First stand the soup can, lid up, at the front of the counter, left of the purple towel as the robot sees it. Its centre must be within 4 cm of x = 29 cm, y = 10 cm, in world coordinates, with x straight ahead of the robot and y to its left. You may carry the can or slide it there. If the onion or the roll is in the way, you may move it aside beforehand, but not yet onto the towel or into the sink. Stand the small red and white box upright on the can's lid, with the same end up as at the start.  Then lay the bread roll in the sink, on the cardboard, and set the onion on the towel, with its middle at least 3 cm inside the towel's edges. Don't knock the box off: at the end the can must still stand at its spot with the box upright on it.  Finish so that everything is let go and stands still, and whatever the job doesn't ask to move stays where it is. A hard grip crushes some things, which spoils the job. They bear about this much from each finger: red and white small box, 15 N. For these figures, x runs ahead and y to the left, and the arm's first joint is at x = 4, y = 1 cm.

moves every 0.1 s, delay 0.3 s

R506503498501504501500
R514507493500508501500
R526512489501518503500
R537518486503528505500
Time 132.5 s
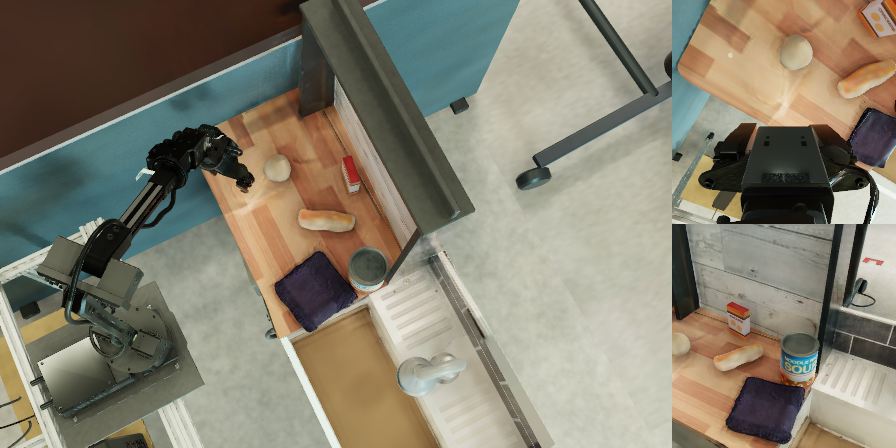C577 R463784336518598500414516548049

R543521484503536505500
R544521483503540506500
R544522483502540507500
R545522482501541507500
R543521482500537506500
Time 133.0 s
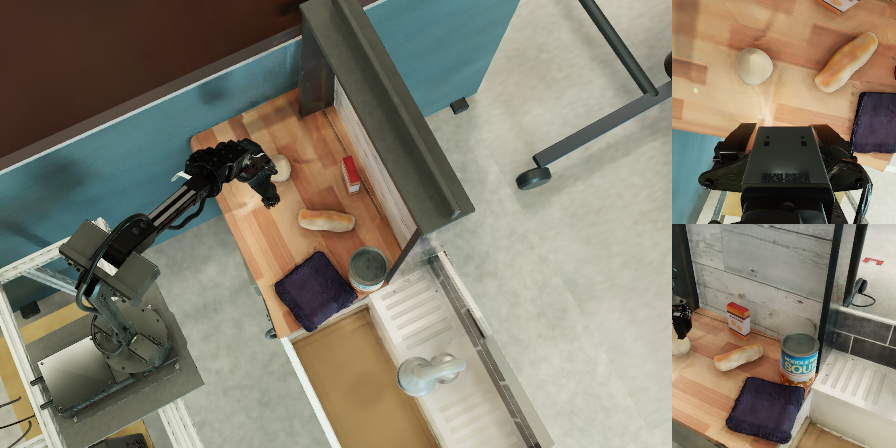C577 R477791331510600500445505583049

R541521481499532506500
R531517484499523505500
R521514486498515504500
R510508490498507502500
R503505494499502502500
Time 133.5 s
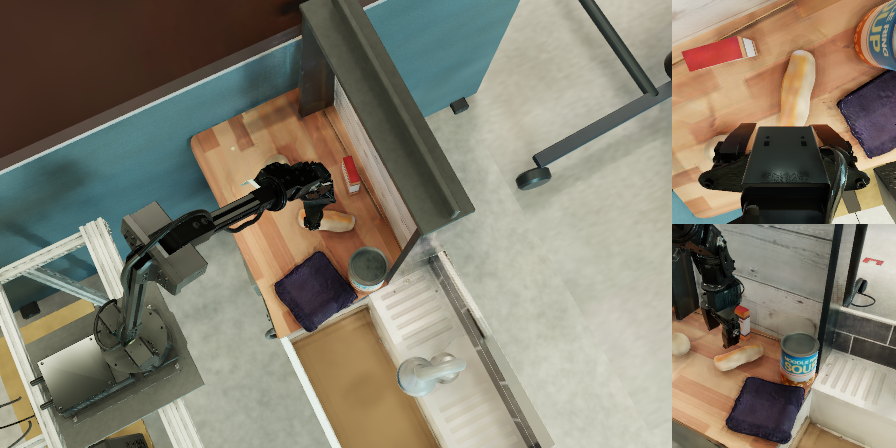C577 R497799326502600501500499600049

R500503495
R500503495
R500503495
R500503495
R500502496
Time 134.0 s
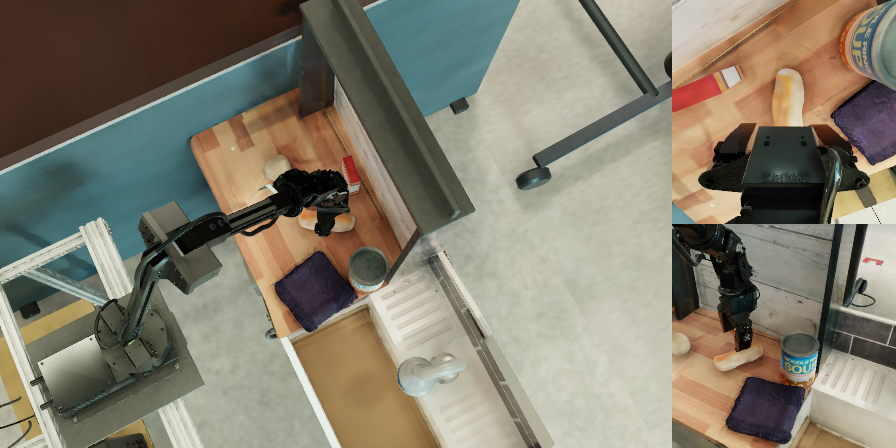C577 R499801325501600501506499600049

R500501497
hold
hold
hold
hold
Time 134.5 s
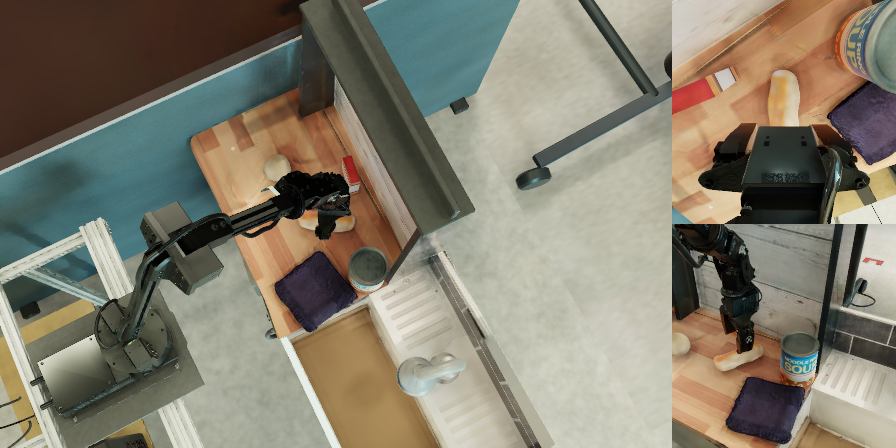C577 R499801324500600500507500600049

R500507501
R501513501
R501521502
R502526503
R500523503
R500518502
R501509503501500499492
R501503503501500499492
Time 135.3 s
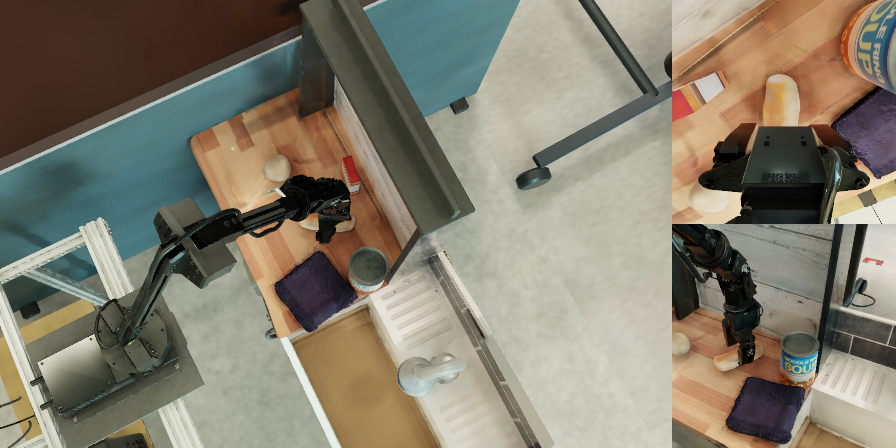C577 R499811323498600498508502600049

R501500503501500498484
R501499504501500498484
R501499503501499499484
R500500502500499499487
R501500502500500499488
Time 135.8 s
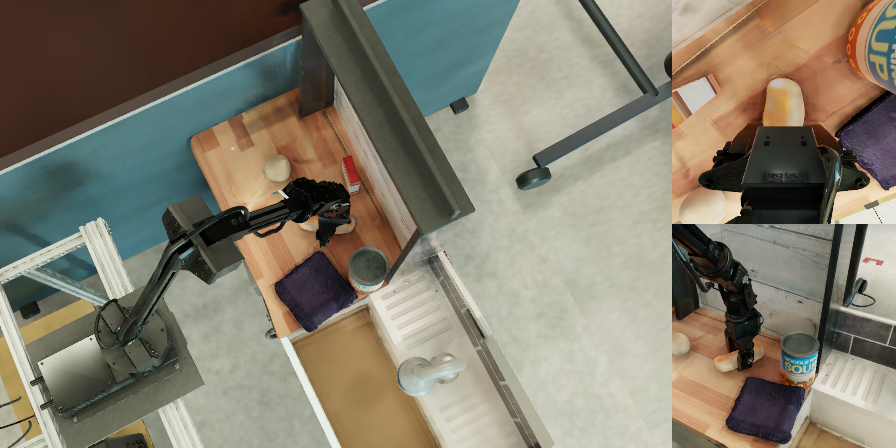C577 R499813323498600499508502600034

R501499501500499499492
R500500501501500500492
R500492501500500500492
R499484501
R498480500
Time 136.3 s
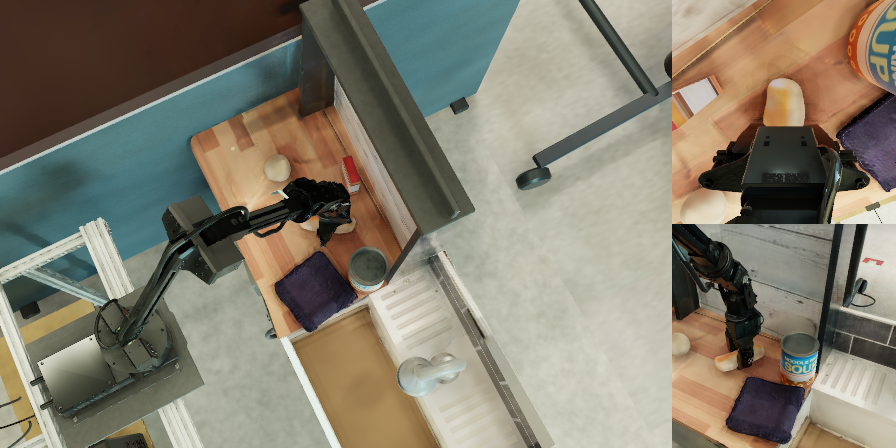C577 R499813323498600499508501600032

R497478501
R498485501
R498493501
R497497500
R498497500
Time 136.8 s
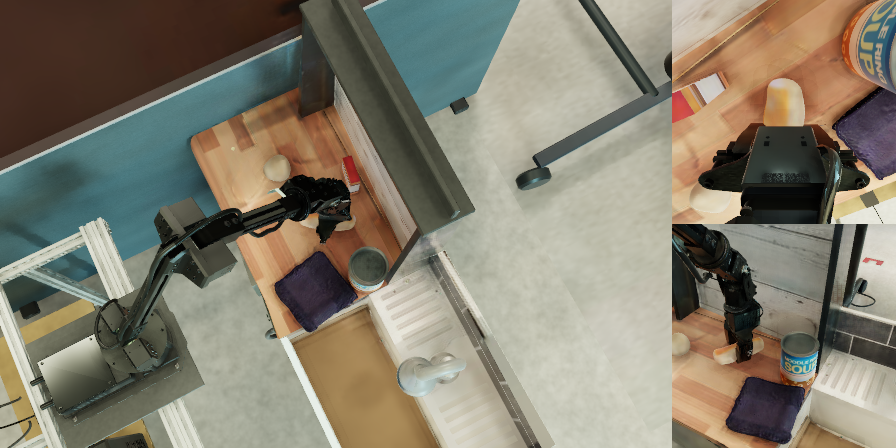C577 R499808324499600499508501600032

R497498500
R498497500
R498498500
hold
hold
hold
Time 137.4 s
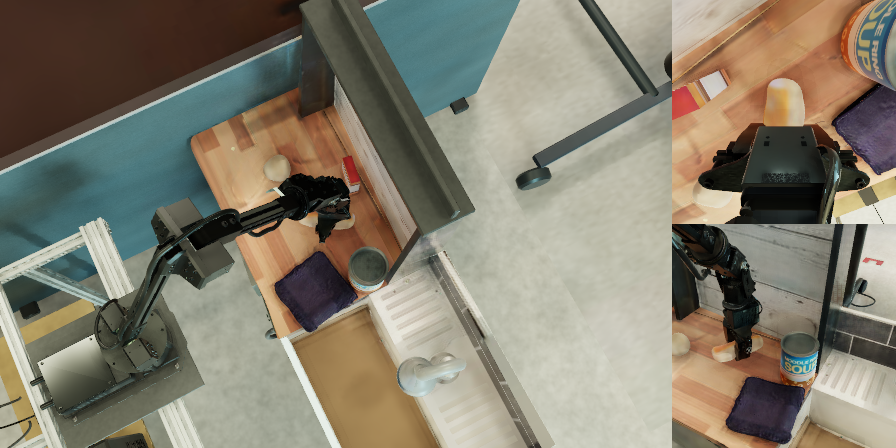C577 R499807324498600499508501600032

hold
R498492501
R496484502
R482481509
R469483515
R465488534
R467495549
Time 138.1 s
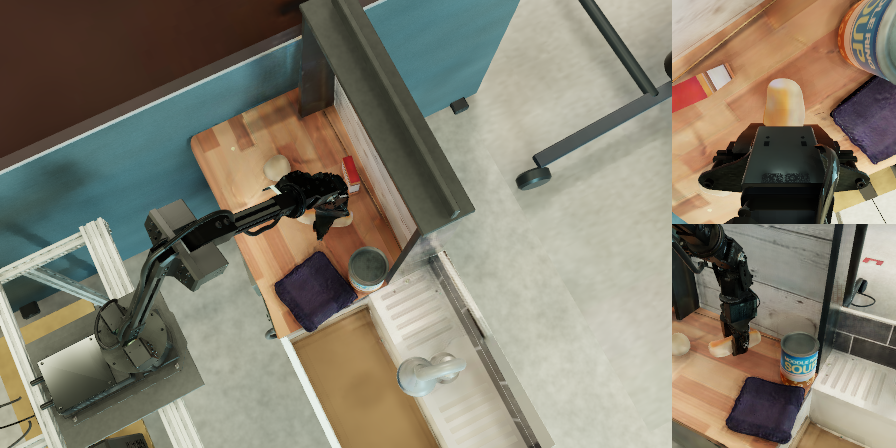C577 R497801326499600500511500599032

R487500557500496500490
R506502560501496499490
R522517543
R531527528
R523536513
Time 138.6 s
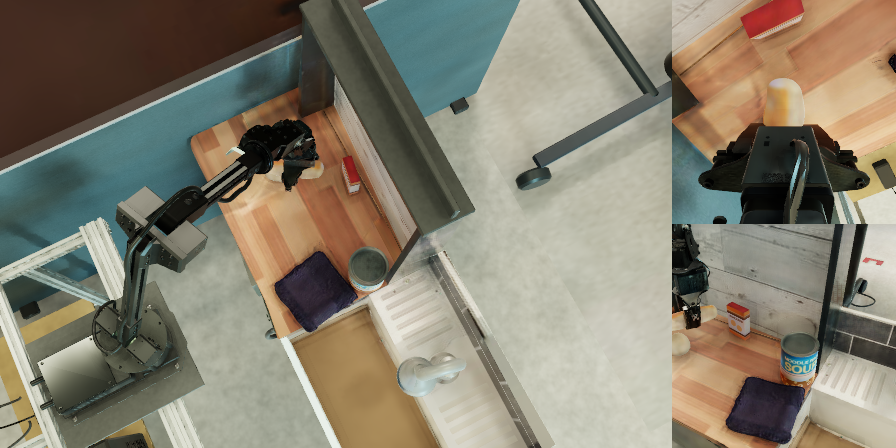C577 R487796349499600502509498600032

R513541504
R508534498
R507524498
R506512498500499499518
R505506498500499499518
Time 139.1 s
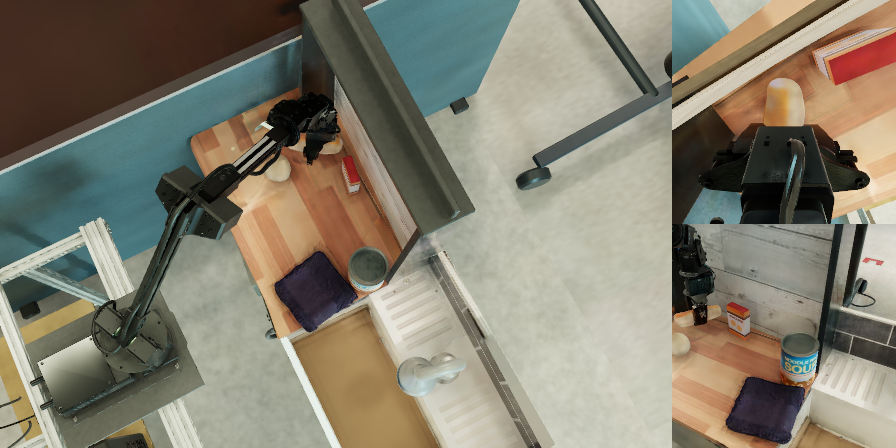C577 R494809357497600500509501600032

R505504499501499499512
R505503499
R505504498
R505503498
R503503498
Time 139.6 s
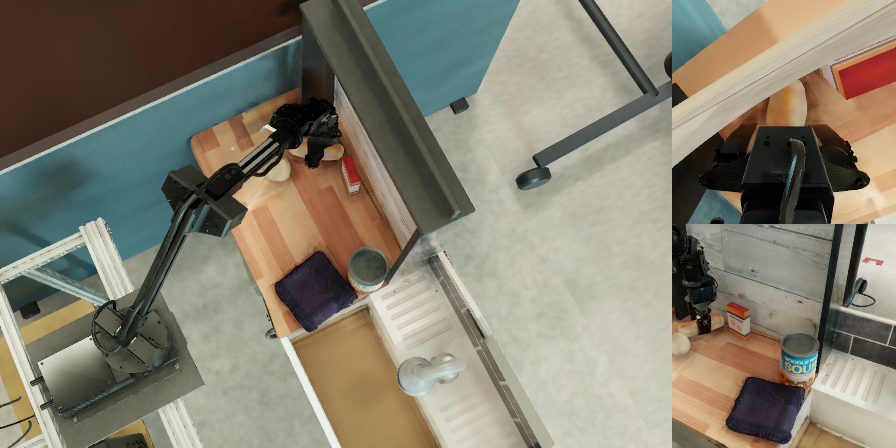C577 R494812357498600500509501600048

R502502498
R501502499
hold
hold
hold
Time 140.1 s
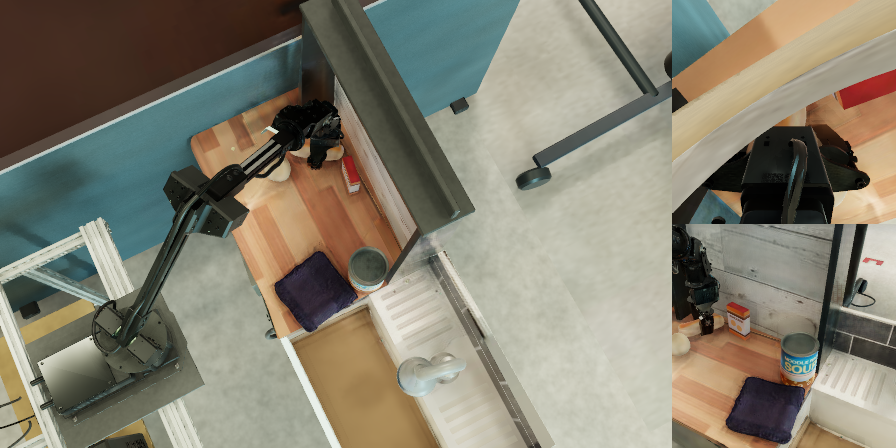C577 R496812357498600500509500600048

hold
R500492500
R500484500
R499469493500498499500
R498457486500497498500
R497455468503494494492
R495464451504491492492
R501474440504491491484
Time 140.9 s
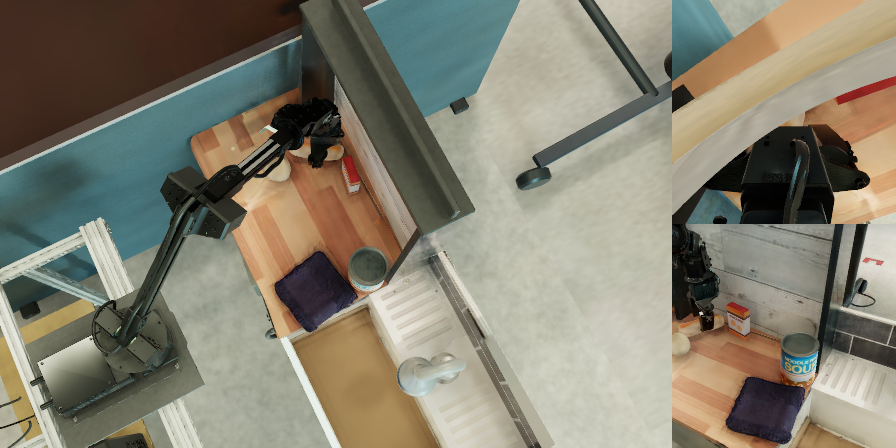C577 R496804356501600502506498600048

R510478436504490489484
R521481436504490488484
R529481439504490487484
R535483441503491487485
R537484442503492488488
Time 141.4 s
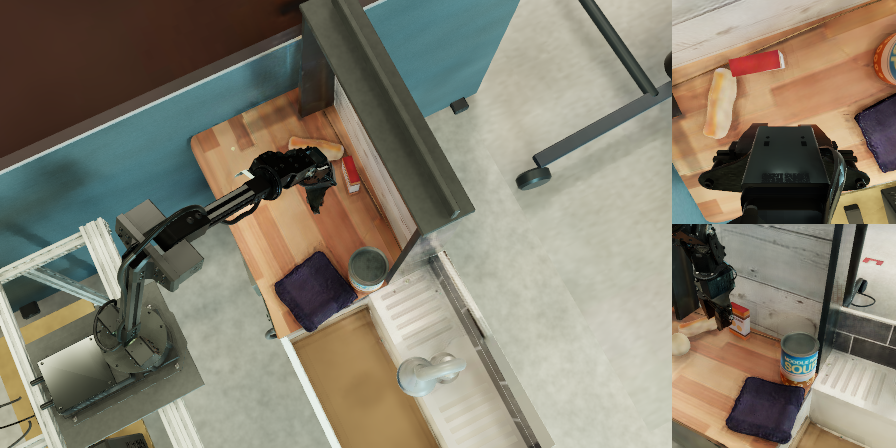C577 R498793328516598509481495598024

R538485442503494488491
R538486441502495489494
R531493450501497491500
R526498459501499493500
R516507475501500496500
